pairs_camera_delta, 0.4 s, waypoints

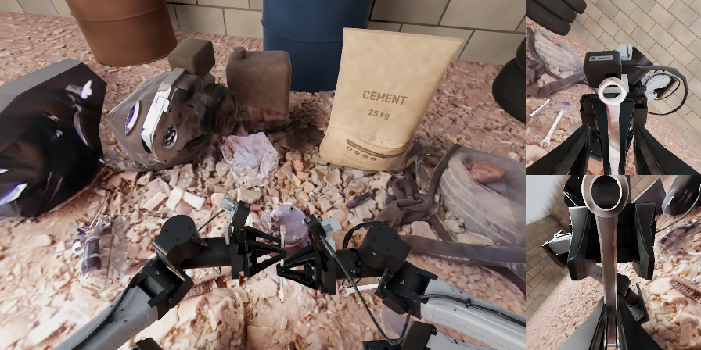R 41 185 514, -100 7 -2, -3 -15 99, 10. L 30 143 510, 100 -6 2, 3 18 -98, 40. Camera 850, -2 -64 -77

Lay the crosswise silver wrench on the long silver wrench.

R: position x=+46 y=-15 z=+33 rotation rx=+6.1 ry=+8.8 rz=+0.8 grip=-10 | L: position x=-46 y=+3 z=+26 rotation rx=+2.5 ry=-5.5 rz=-0.2 grip=-14
